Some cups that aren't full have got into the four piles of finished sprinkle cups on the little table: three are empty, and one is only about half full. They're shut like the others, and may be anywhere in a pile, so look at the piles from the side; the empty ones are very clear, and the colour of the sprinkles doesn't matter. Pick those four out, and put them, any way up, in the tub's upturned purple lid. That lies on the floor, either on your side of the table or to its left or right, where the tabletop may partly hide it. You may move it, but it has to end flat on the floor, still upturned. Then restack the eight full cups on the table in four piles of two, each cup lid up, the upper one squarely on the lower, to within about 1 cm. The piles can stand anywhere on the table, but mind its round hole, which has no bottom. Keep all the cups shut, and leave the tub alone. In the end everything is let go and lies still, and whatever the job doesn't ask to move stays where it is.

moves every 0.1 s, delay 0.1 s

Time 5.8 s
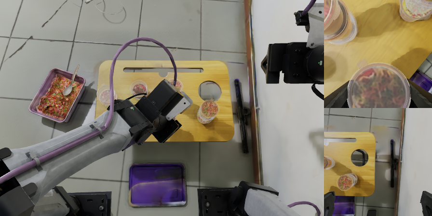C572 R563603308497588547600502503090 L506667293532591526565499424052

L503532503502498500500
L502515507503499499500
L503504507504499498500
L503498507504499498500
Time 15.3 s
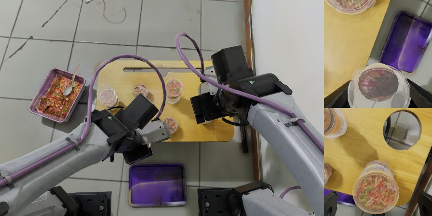C572 R535652302492597523596501529084 L487673272519598503537495407052

L530551481507500493500
L529554489506501493500
L529555498506501493500
L530554502506501492500
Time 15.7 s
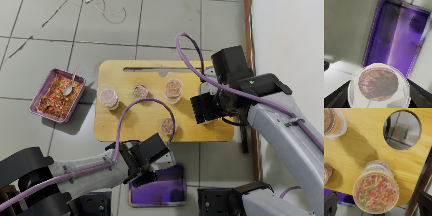C572 R535652302492597523596501529084 L490694261517599500531495405052

L529557504505502492500
L527559504504503493500
L523554505504503494500
L523547507504503494500
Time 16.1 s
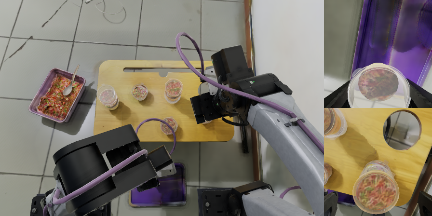C572 R535652302492597523596501529084 L491716257513599498527494404052

L520533508504501495500
L512526506503501497500
L508513505503500498500
L506506504
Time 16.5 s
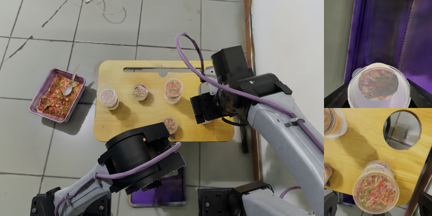C572 R535652302492597523596501529084 L494726258515599499526495404052

L505500503
L505500503
L503500502
L503500502
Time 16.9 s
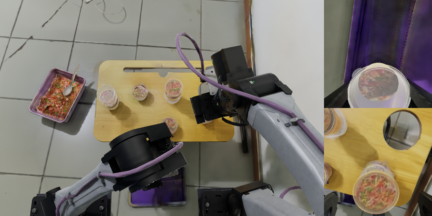C572 R535652302492597523596501529084 L494726258516599499526495403052

L502500502
L502500502
hold
hold
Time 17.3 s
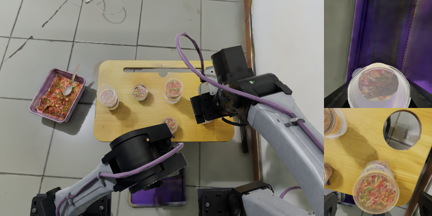C572 R535652302492597523596501529084 L495726259517599501525496403052

hold
hold
R499503498500500500495 L499500499499500500530
R498505496500500500495 L499499499499500500530
R498513496500501500495 L497487499500497501518
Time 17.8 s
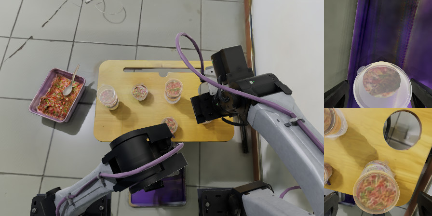C572 R535652302492597523596501529080 L495726259517599501526496403081

R500519497500501500495 L494475498500495502500
R501520499501502500495 L485452498503485504500
R500518502502501500495 L479436498505476506500
R499511504502501500495 L473430499504474506500
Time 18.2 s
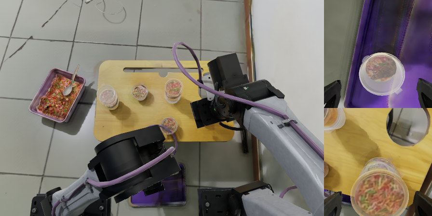C572 R535658300493597521596501529073 L493714258515599505535499406081

R499505505502501501495 L467432500503475507500
R499502504502501501495 L462438503501478507500
R500501502502501501495 L457443504499481508500
R500501501501501500495 L455446510497482508500
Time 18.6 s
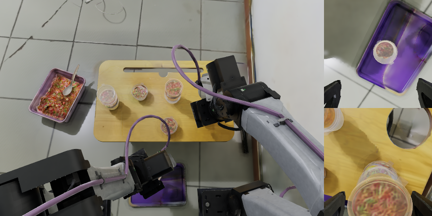C572 R535659301492597523596501529066 L490691261517598513554501416081

R501502500500501500495 L455445514496483508500
R501501500500501500495 L460441526496484505500
R501501500500501500495 L466437535496485502500
R501501499500501500495 L467438544496485500500
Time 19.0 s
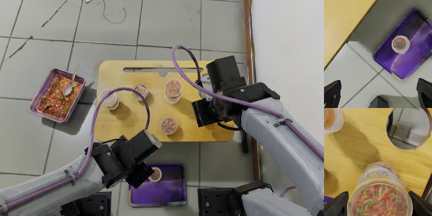C572 R535660301492597523596501529059 L479672272513598517572502431081

R501500500500501500495 L469440546496486499500
R501500500500501500495 L471444550496486498500
R500499500500500500495 L472447553497486497500
R501487496499498500495 L474460555498485496500
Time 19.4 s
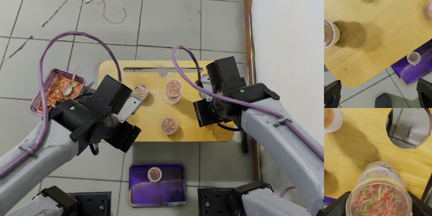C572 R535660301493597523596501528052 L470653293511597520586500449081

R503475492497495499495 L475468556500484496500
R490466492498491499495 L479488549501485496500
R475460494501488501495 L483502545502486496500
R455470492503484502495 L489515526501490497500
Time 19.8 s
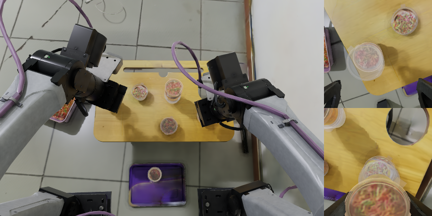C572 R533653300492597522594500533050 L461648310509597521594499466081

R442481487504482502507 L495519514501492497500
R436501485504480503500 L500510508502496497500
R436516488504480503500 L500505504502497497500
R453531495503483502500 L500501504502498498500
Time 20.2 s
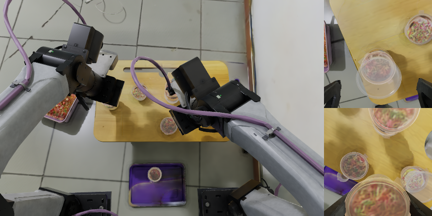C572 R513652294485597521583501556050 L460653312508597521596498471081

R469541497502485501500 L500500503501499498500
R488538498501491500500
R496529500500494500500
R495514502501496501500
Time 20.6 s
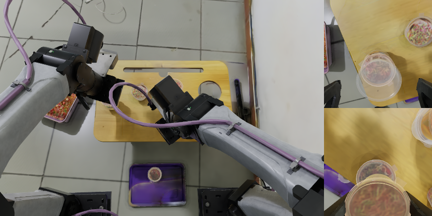C572 R508666291486597517577500564050 L460653313509597522596498472081

R494505503501497502500
R495500503502498502500
R496500501
R498501500
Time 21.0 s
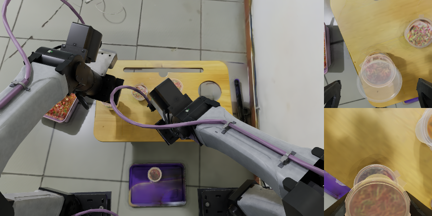C572 R507667292485597519577500564050 L460653313510597522596497472081

R498500500
R498500500
hold
hold
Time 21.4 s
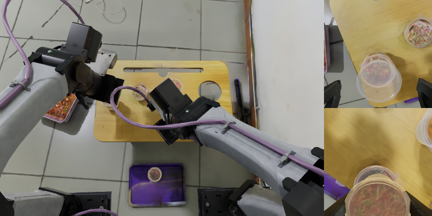C572 R507667293484597519576500565050 L460653313510597522596496472081

hold
R499500499499499500525 L500503498500500500495
R499499499499499500526 L499505496500500500495
R502489497498500499515 L499512496500500500495
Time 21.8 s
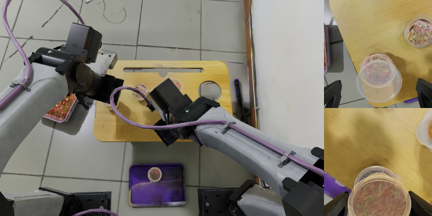C572 R507667292484597519576500566074 L460654312510597521596496472077

R505479495497500498500 L500515499501500500495
R510465496497503499500 L501515502502500499495
R514454499498506500500 L501514504503500499495
R531454507499513502500 L502509505502500499495
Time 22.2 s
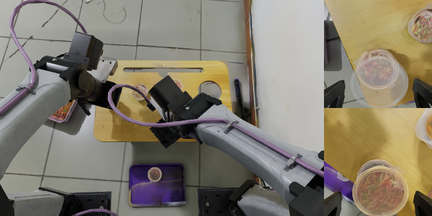C572 R508660292485597517576500565075 L459659311510597521596496472071

R547460515499519502500 L501504505502500500495
R559477520499522502500 L502500505502500500495
R559488523500521502500 L501499504501500500495
R549504520501519503500 L501500502501500500495
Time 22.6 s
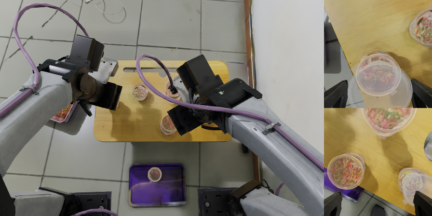C572 R524652299486597521589502546075 L460660311510597522596496472064

R540517516502518503500 L501500502501500500495
R523524504500512502500 L501500502501500500495
R511524499499508501500 L500500501500500500495
R502513501500504501500 L500500500500500500495
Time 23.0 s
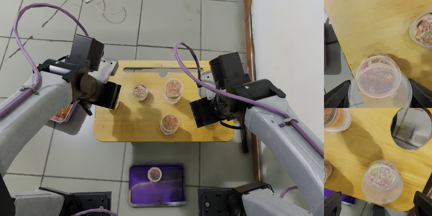C572 R534658301489597521594503533075 L460660312510597523596496472058

R501506503501504501500 L500500499500500500495
R501501503501504501500 L500500500500500500495
R502500502501503501500 L500500500500500500495
R502501500 L500489496498503500495
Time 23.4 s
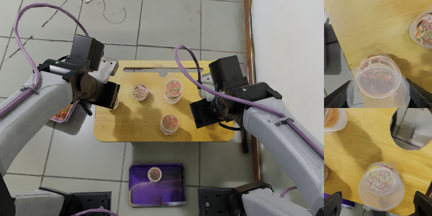C572 R534660301489597522595504531075 L460660312510597522596496472051

R502501500 L500477492496507501495
L509469485498513500495
L518464480501518498495
L531474464503522497507
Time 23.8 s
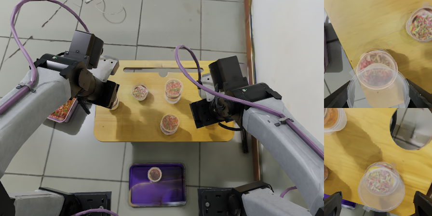C572 R534660301489597522595504530075 L460656309511597519594496466051

L544482452504526496500
L551506443504528496500
L551524441503527496500
L550538446504525495500
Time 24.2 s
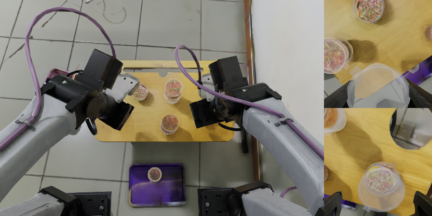C572 R534660301489597522595504530075 L475656291518597516579495439051

L551542454506523494500
L554543460507521491500
L558543464507520490500
L561548468505520490500
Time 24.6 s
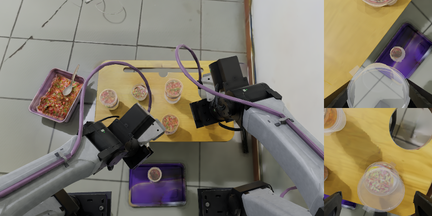C572 R534660301489597522595504530075 L489673272524597510558494419051

L563550470504520490500
L560554477503519490500
L557557481502519490500
L546558488501516491500
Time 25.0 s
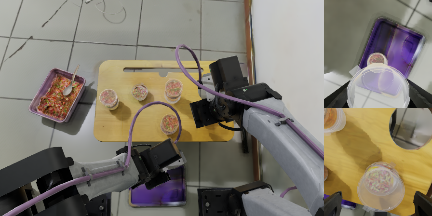C572 R534660301489597522595504530075 L501695259524597501538492408051

L542556495501514491500
L537548500502511491500
L532544502502509492500
L525536501502507493500
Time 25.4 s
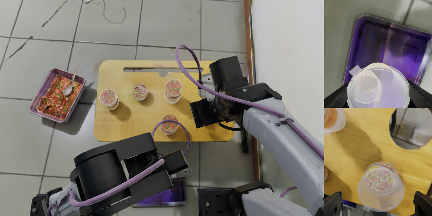C572 R534660301489597522595504530075 L507716257523597497528490405051

L520532500501505495500
L514524499500503496500
L511519498500503498500
L508511497500503498500
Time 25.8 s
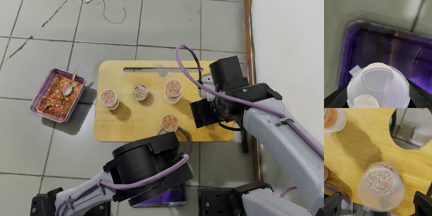C572 R534660301489597522595504530075 L509726257525597497526490404051

L507505497500502498500
L505501497
L505500498
L503501497
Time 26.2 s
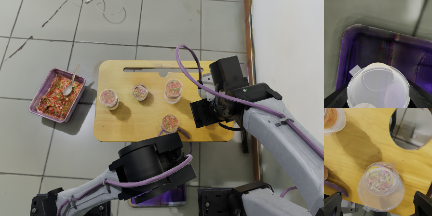C572 R534660301489597522595504530075 L510727257526597497526490404051

L502501497
L502501497
L502501498
hold
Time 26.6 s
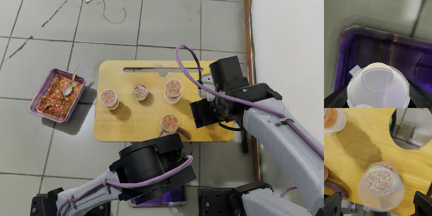C572 R534660301489597522595504530075 L511727256526596496525490404051

hold
hold
hold
hold
R501510500500500500495 L499500500500501500525
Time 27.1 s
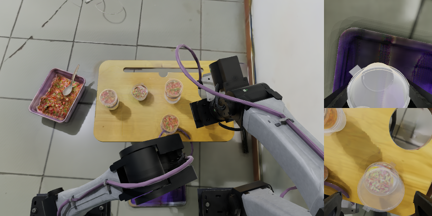C572 R534660301489597522595504530075 L511727256526596496524490404051

R501520501500500500495 L499499500500501500525
R501523501500500500495 L495486500500498501515
R500521503500500500495 L490473500500496503500
R499513505501500500495 L477448503501484505500
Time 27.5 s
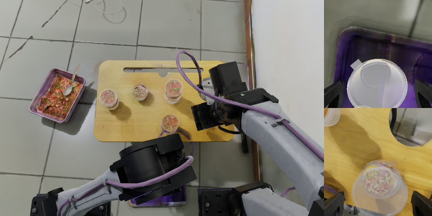C572 R535666300489597521596504529068 L509726255525597495524489404075

R498507506501500500495 L470428508503473506500
R499504505501500500495 L455423511504468507500
R499504503500500500495 L442429512504467508500
R499505501499500500495 L429441511502469511500
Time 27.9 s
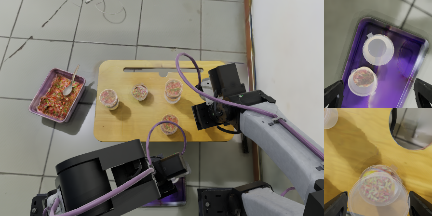C572 R535666301489597523596504529061 L502701257526596503544491411075

R500505500499500500495 L422448512501471513500
R500504500499500500495 L424452515500474512500
R500502500499499500495 L425454516500476510500
R500501500499500500495 L425458525499476509500
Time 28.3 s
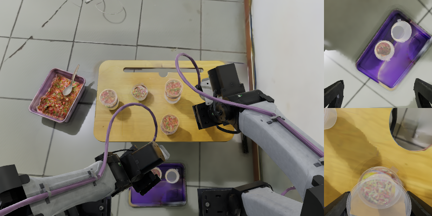C572 R535667301489597523596504529055 L487684263523597511565493425075

R500500500500500500495 L425461531499478508500
R501489497498497499495 L428465540498478507500
R502479493496495498495 L437464548500479504500
R497471485497492497495 L442465552500479503500
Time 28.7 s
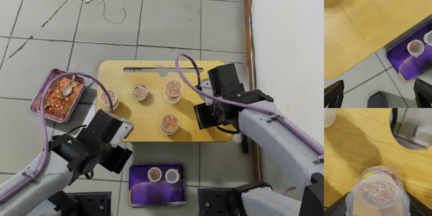C572 R535667300489597520595504530050 L461670280513597519589497454075

R490466479500489497495 L444466553499478502500
R477473464502486498507 L446464549498475502500
R467482454503483497500 L447460547498473502500
R458503448503482498500 L457455536499474502500
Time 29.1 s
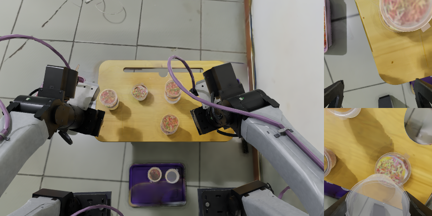C572 R527658293486597522589503545050 L444659299506597522598499480075

R456521445503483498500 L464454527499474502500
R455538449503484498500 L477459514500480502500
R452544458505486500500 L485465506500486502500
R454550464505489502500 L490479498499491502500
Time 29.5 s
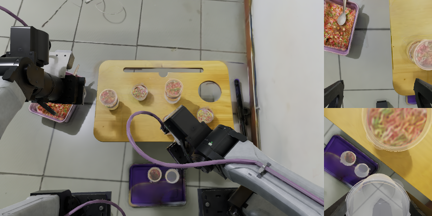C572 R513669272485598515573501568050 L437646309502597526600498498075

R456554466505490504500 L492489495498493502500
R460554468504492506500 L492495494498494502500
R461552469504493507500 L492495496499495502500
R463552470503494508500 L492494498500496502500
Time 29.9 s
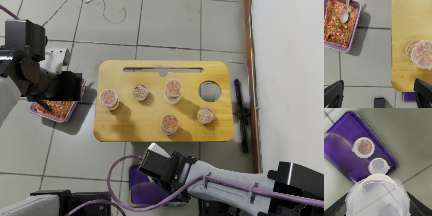C572 R505690257488599510561499579050 L437644308502597524600498501075

R464553468503494508500 L492494500501496503500
R468555468502494507500 L493494500501497502500
R470556468502493507500 L495495501501498502500
R471550477503494508500 L497496500
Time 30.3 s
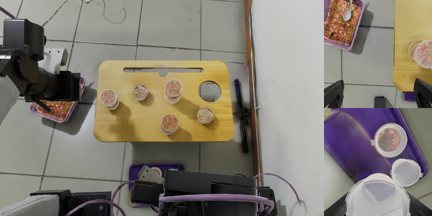C572 R502711244492599508551498586050 L435644308499597523600500504075

R474544483503494509500 L499497500
R483532494503497506500
R492525500503499503500
R495513503503500502500
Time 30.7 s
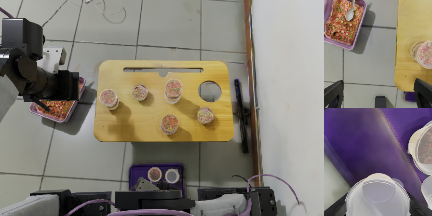C572 R499724240488599507546499589050 L435643308499597523600500504075

R496506503503500502500
R498501503503500501500
R499500503503500501500
R501501503503500500500
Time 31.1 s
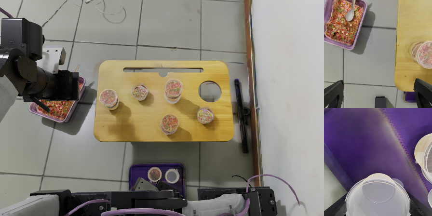C572 R498725240486599507546500589050 L435643308499597524600500504075

R502501503503500499500
R503501503
R503501501
R503501500
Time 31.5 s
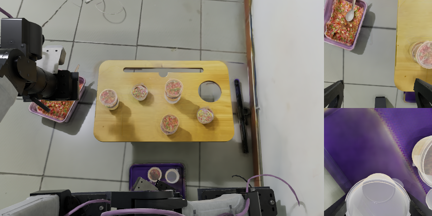C572 R497725241486599509546498589050 L435643308499597524600500504075

R503501500
R502501500
hold
hold
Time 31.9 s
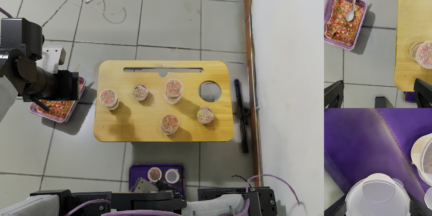C572 R498725241487599510546497589050 L435643308499597524600500504075

hold
hold
hold
hold
R500499500500500500526
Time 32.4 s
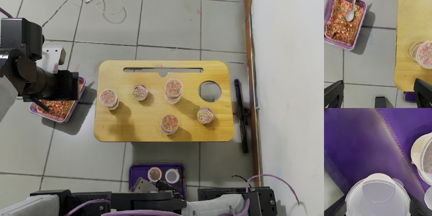C572 R498725241487599510546497589050 L435643308499597524600500504075

R500499500500500500526
R503488501500502499515
R506476502501504497500
R513456507502508494500
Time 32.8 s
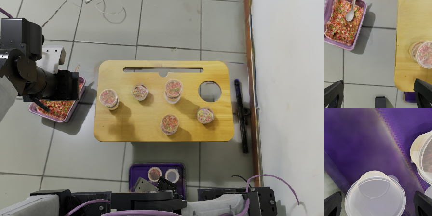C572 R499724241489599510547496588075 L435643308499597524600500504075

R517441512502511492500
R520436518502512492500
R523437522502512491500
R528440525502511490500
